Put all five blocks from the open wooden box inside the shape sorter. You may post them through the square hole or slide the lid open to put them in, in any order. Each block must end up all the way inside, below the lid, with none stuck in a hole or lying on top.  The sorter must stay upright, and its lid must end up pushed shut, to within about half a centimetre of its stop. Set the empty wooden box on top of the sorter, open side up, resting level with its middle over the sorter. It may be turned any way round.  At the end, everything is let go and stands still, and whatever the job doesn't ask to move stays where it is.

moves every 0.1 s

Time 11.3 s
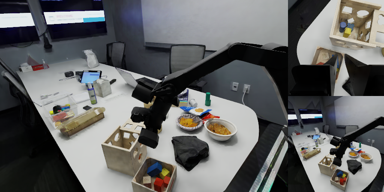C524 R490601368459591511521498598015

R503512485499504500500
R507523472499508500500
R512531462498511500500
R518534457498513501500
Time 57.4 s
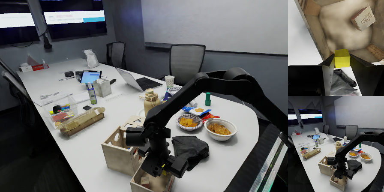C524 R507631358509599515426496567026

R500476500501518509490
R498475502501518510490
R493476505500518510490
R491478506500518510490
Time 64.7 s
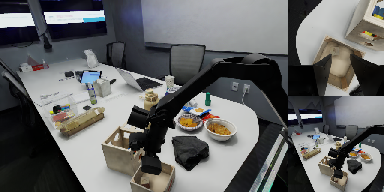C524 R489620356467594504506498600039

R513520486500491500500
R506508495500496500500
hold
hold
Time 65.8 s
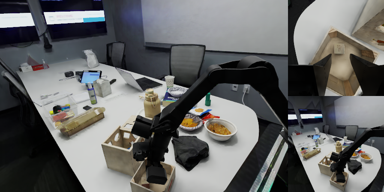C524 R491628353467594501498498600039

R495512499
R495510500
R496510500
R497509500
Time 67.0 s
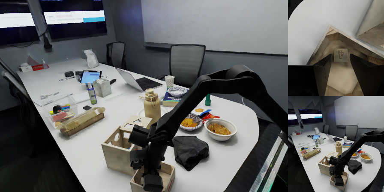C524 R488636352467594500497499600039

R498505500
R499505499
R499505499
R498505500
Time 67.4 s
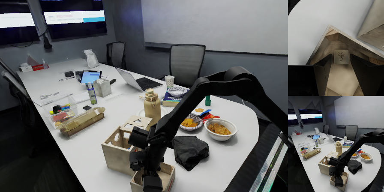C524 R487638352467594500497499600039

R499504500
R499503499
R499504500
R499503500
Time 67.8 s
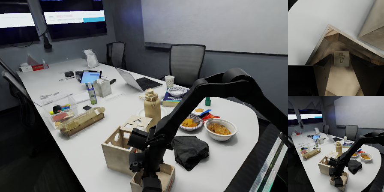C524 R487639352467594500497499600039

R500503499500500500473
R500502499500500500473
R500501500500500500485
R501502500500500499488
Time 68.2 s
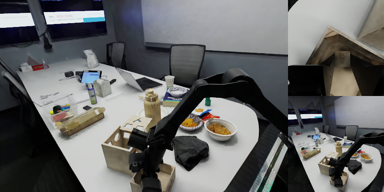C524 R486639352466594500497499600025

R501502500500500499488
R500501500500500500488
hold
hold
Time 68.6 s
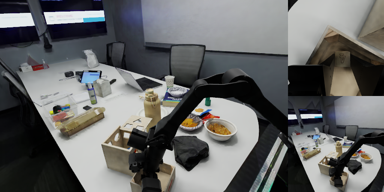C524 R486639352466594500497499600025

R507487500
R513473501
R517456502500507500490
R519446502500514501490
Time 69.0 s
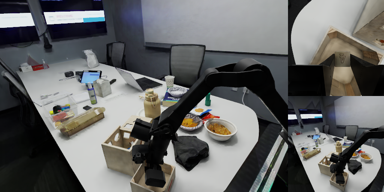C524 R491627353467594502503499600025

R509445512500517501490
R496447522500516502490
R483453533500516502490
R476458537500517503490
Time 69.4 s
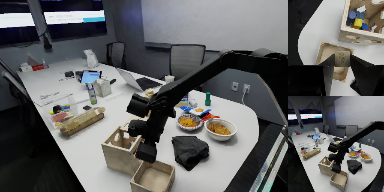C524 R489610360467594510523498597025

R478468532500514502490
R482476525500510502490
R491487512500505501490
R497495504
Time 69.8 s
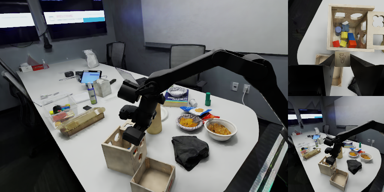C524 R482600371467593515538499592025

hold
hold
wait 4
R496502505
R493504509
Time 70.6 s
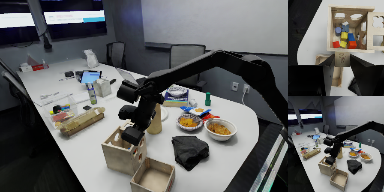C524 R481601372467593515538499592025

R492505511
R491504512
R491505511
R491504512
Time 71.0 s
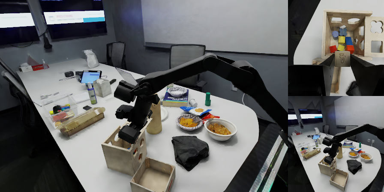C524 R477603376467593515538498592025

R492505512
R492505512
R495503507
R495506505
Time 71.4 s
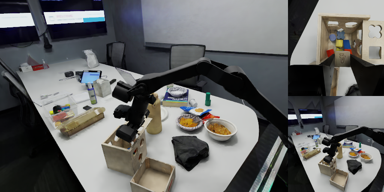C524 R475604380467593515539499592025

R494510505
R493512506
R493512506
R492511506
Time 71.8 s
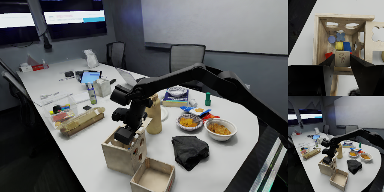C524 R472609382467593515538499592025

R492511507
R492512506
R493510506
R494512505
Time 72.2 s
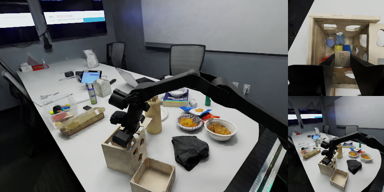C524 R469613384467593515538499592025

R494513503
R495514503
R494514502
R494514502
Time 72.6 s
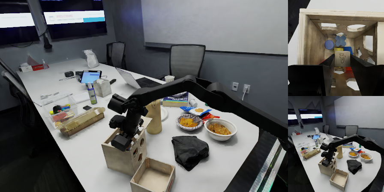C524 R467619385467593515538499592025

R496510501
R499503501500500500514
R500499501500500500514
R501499500500500500511
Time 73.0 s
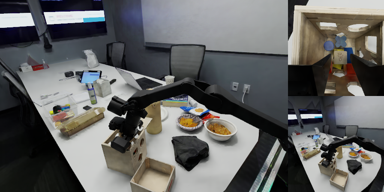C524 R466621385467593515538499592040

hold
R504492499
R507483498
R511472496
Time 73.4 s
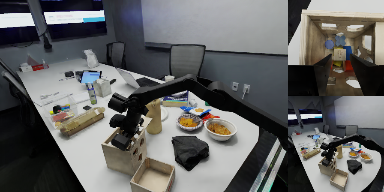C524 R468616385467593515538499592038

R515467495
R514471495
R511476496
R506488498
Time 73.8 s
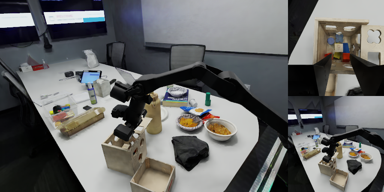C524 R472605383467593515538499592038

R502496500
hold
hold
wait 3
R500501506501500501461
